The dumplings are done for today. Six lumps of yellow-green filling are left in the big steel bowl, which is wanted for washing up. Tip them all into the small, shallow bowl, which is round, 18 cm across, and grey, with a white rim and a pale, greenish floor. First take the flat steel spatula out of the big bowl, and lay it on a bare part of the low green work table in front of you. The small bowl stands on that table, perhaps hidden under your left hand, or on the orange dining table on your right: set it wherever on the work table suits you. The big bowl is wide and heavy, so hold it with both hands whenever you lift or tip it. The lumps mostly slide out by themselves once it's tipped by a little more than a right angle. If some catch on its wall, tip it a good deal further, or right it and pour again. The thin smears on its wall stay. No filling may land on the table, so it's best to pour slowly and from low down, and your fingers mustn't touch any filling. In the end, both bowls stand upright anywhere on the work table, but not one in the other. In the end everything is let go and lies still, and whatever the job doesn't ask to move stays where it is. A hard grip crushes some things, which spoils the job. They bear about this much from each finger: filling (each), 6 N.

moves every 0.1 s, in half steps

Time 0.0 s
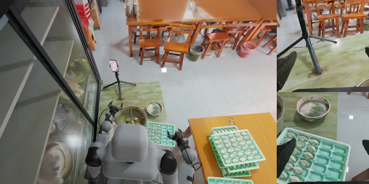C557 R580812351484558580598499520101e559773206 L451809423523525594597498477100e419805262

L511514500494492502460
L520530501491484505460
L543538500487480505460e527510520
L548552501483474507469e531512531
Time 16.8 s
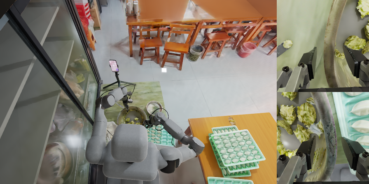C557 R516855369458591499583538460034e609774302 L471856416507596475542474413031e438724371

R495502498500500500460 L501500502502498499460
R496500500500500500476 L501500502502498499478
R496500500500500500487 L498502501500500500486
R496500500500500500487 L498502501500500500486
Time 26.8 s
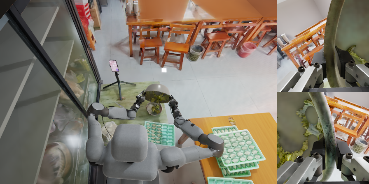C557 R583799436491513599594468513015e627736297 L520798449544499590582541460014e415746364

R495524465509500496490 L496496474513500495490e498530490
R495524465509500496490 L497498475513500495490e498532488
R494524468509500496490 L495498476512500493490
R493524466511502496490 L495496476514500492490
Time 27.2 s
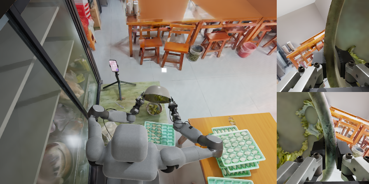C557 R582799430491501600593464509015e627739296 L519797442544487589583542465014e415753361

R494526464511502496490 L496500474515500494490
R494530462511500496490e495532493 L495502470517500493490
R493530460512500493490e493538492 L494502468517500493490e499552475
R496530461513502495490 L495504472518500495490e494560468
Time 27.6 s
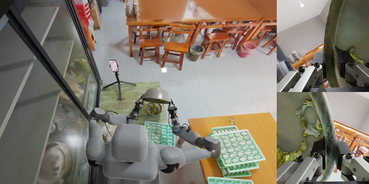C557 R581799423491489599592460504015e626744296 L518798435544474586584545470014e416760358

R493530464511500496490 L491504478515498494490
R491526471509500496490 L492500486510498494490
R497522480 L499496496507500495490e493534477
R495524482501502497490 L497496497505500496490e488538470
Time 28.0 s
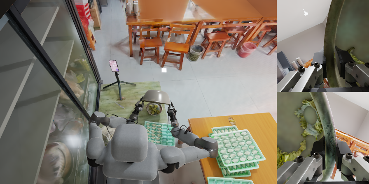C557 R581801420491481598591459500015e624748297 L517799431544466583585545473014e415768354

R493520481503500497490 L492496497504498494490
R493522481503500497490e496524489 L494496496507498495490
R495520481503500497490e495524487 L497494497507498495490e500530477
R497522480502500499490 L497494499507498495490e495534470
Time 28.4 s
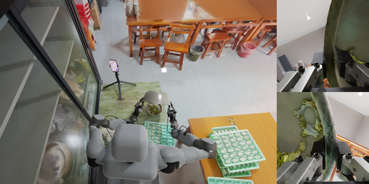C557 R580801417491477597590457498015e624751296 L517799428543461581586545476013e414774349

R492524479501500497490 L493496498505498496490
R492520484 L494494502
R494518490 L496492506e497514486
R495518491 L497490510e498512488
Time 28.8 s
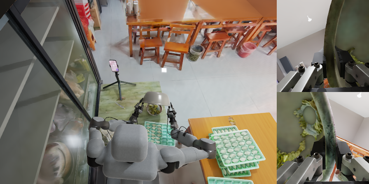C557 R580801416491475596590457497015e623753296 L516800427543460581586546477013e413777346

R495518491 L495492510
R493518492 L497490510
R493514494 L497490510
R495510493 L499490509
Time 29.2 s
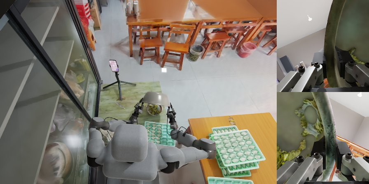C557 R580803416491476597590457497014e623753296 L516800427543460581586545477013e413778346

R497506497 L498492507
R497506497 L500492504
R497504497 L500494504
R497504497 L499494503
R497504497 L499496503
R497504499 L499496503
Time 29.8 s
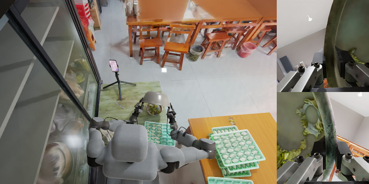C557 R579803415491476597590456498014e623753296 L516799428543460581586545477014e413778346

hold
hold
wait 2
R505492518491500504490 L503490520492500501490
R508482538481500505490 L508480542480500503490
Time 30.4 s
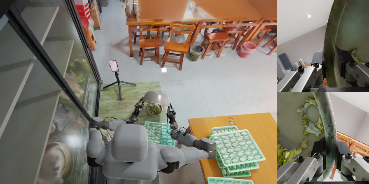C557 R580804418491483598591458501014e624751295 L517799431543465583586544474015e412776347

R512462553477500507490 L513466555476500505490
R512460560475500508490 L513464561472500506490e471466513
R510462543482500505490 L510472543481502505490e479478506
R509470546481500505490e507482484 L508482544480502503490
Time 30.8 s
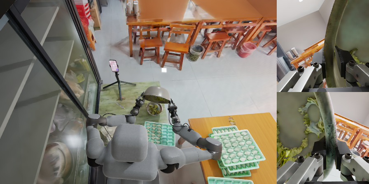C557 R582801427491501600592462509014e627743293 L519794442544483588584542467015e408770350

R516488558471502509490e505486490 L514502557469502508490
R513476544485502506490 L511490541482502505490
R513472534486502508490 L510484532483502507490
R519494531472504511490 L518504536470504512490
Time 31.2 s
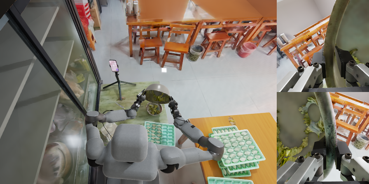C557 R584803434491521597594470515013e628740292 L522795451545503589582539458015e407763353

R519472522473506513490 L520478531471506513490
R520464507474508516490 L522466519472508515490
R519468495474508516490 L523470508470510516490e496460517
R516468492473510515490 L520474507472510517490e502462516
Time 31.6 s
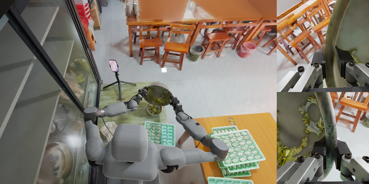C557 R586802434492543590598485515013e629735290 L526791455547530583575536444015e407754358

R508476486472510515490 L512484504472510515490
R502482484474510516490 L507490502472510517490
R487494477474510516490 L492506497472510517490
R476504471472510515490 L481518490470508518490
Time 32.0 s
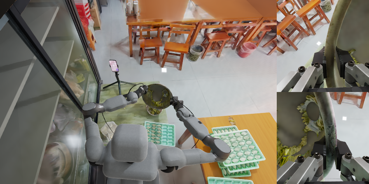C557 R584804427492562578599500510014e629733289 L526791454547554570567530432013e407744362

R462512470475506514490 L467532487474506516490e490436513
R458512474483506511490 L459536488479506512490e484434508
R455518472483506511490e496518512 L456542485482508514490
R452522471481504512490e494520513 L452548482480506514490
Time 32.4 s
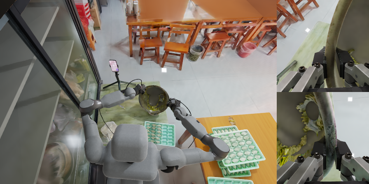C557 R575810419489573567599510505014e629735291 L519797451545568557562523425012e405733363

R452522469481506512490 L452550480480506514490
R452522469483506511490 L452550480480506514490e497448503
R473506487491502505490 L468536489487502510490e502446506
R471506486490502506490 L466536490489504511490
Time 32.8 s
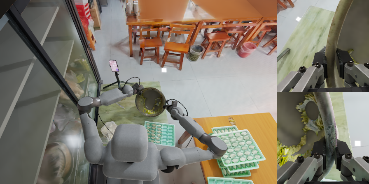C557 R566816413486580558599517500014e628737294 L513802447542578547558516420012e404725364

R459516473485506510490 L459550482484506513490
R447522469483506511490 L447556480479506517490e508460503
R466508485490502508490 L463540488487504511490e513456506
R469506486490502508490 L463538488489504511490
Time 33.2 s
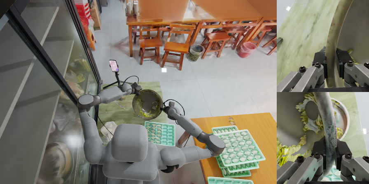C557 R558821406482586548597523495014e627739297 L507808444539585536554511417012e406718364

R458516474485506510490 L455552477482506514490
R449522468482506509490 L445558474478504515490e522466507
R471508486490502506490 L464542484487502511490e522464507
R469506486490502508490e496496519 L462538485489504511490
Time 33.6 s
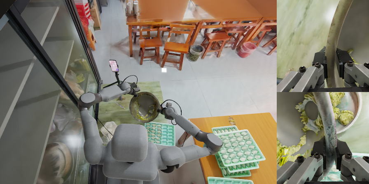C557 R550826399479590539596527489014e625741301 L501815440534591525552504415012e409713365

R456514474485506510490e492500524 L452550476482508514490
R447520469483506511490 L443560470478506515490e533480509
R472508487491504505490 L463540482487504511490e533474507
R469508486490504508490 L460540481487504511490
